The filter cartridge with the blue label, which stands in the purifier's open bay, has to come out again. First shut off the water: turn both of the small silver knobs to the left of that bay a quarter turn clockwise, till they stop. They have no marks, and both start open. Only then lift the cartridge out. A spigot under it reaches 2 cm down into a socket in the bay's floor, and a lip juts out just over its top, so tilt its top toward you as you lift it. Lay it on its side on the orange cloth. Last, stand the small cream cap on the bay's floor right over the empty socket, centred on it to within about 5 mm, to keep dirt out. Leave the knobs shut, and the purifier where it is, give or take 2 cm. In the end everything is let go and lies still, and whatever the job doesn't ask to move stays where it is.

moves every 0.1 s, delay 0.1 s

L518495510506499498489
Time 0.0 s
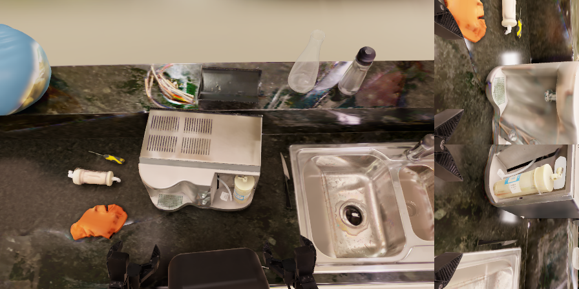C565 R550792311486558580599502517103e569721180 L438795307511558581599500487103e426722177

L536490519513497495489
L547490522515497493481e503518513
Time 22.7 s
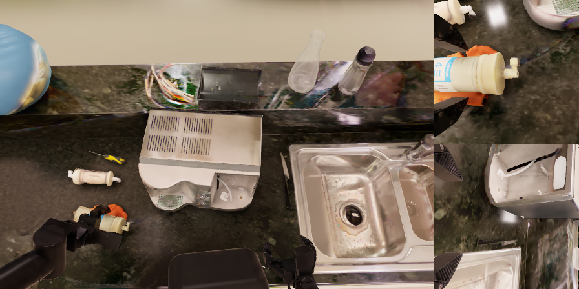C565 R550792311486558580599502517103e569721180 L401817327506593537473537411074e367701245

L500485493
L499470487
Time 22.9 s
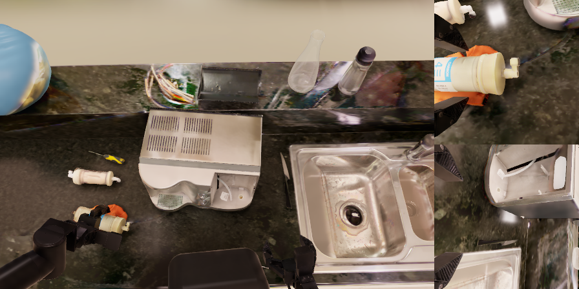C565 R550792311486558580599502517103e569721180 L401816326506593537473537411074e367699245

L496462486
L496463485501500501500
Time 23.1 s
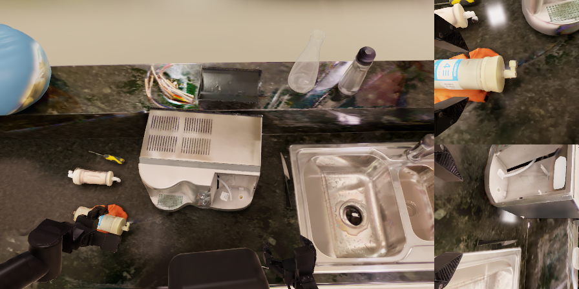C565 R550792311486558580599502517103e569721180 L401809324507593537474537411074e365692244

L508474483501494495500
L520486480501488490500
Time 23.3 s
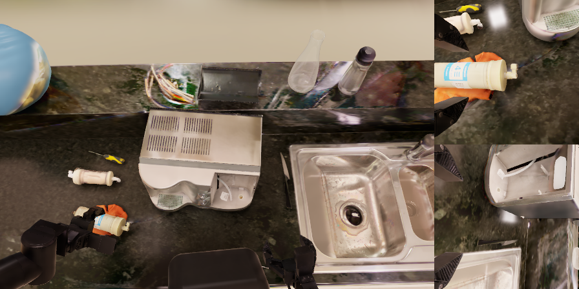C565 R550792311486558580599502517103e569721180 L402802321508592538477539411074e364683244

L532495479501483486493
L538499480501481483493
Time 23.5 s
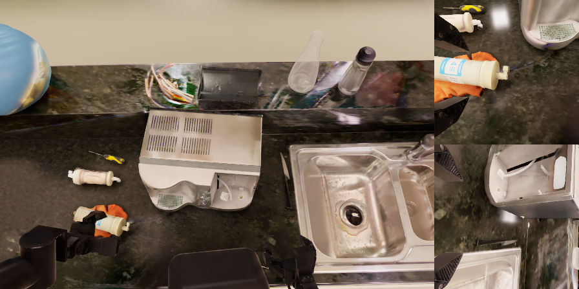C565 R550792311486558580599502517103e569721180 L407800317511591540491541409073e364680244

L541501479502480482490
L541502480502480482493
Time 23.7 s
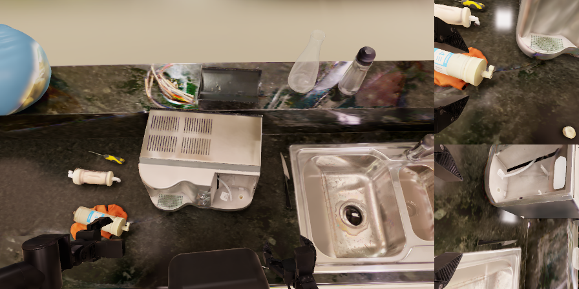C565 R550792311486558580599502517103e569721180 L414800313517588543510542410068e364680243

L542503478501480482492
L542502479501480482494
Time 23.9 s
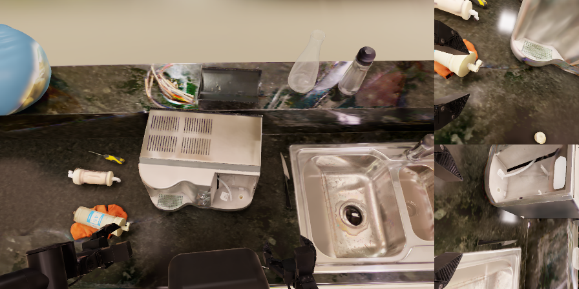C565 R550792311486558580599502517103e569721180 L422801309521585548530541414063e364682243

L543503477501480481492
L542504477501480481494
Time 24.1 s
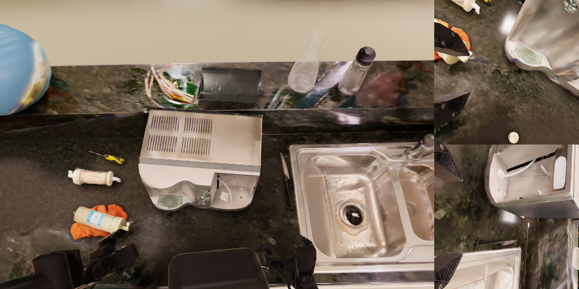C565 R550792311486558580599502517103e569721180 L431800306525581553548537421058e364686242

L542508475500480482493
L541510475500481483495
